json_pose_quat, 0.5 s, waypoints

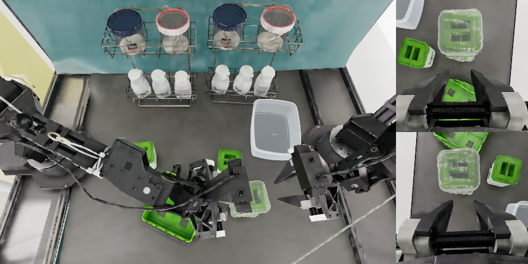R -153 -191 188, -5 57 -82, 99 10 1, 30. L -170 -56 181, 9 -56 -83, -99 -10 -4, 33. Camera -258 -1 701, 45 0 -89, -2 -100 -1
{"right": {"position": [-0.153, -0.191, 0.188], "rotation": [0.220, -0.638, -0.708, -0.207], "gripper": 0.030}, "left": {"position": [-0.170, -0.056, 0.181], "rotation": [0.185, 0.704, -0.645, 0.230], "gripper": 0.033}}

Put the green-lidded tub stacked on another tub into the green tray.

{"right": {"position": [-0.155, -0.190, 0.193], "rotation": [0.229, -0.639, -0.705, -0.206], "gripper": 0.029}, "left": {"position": [-0.169, -0.063, 0.192], "rotation": [0.202, 0.703, -0.640, 0.234], "gripper": 0.032}}
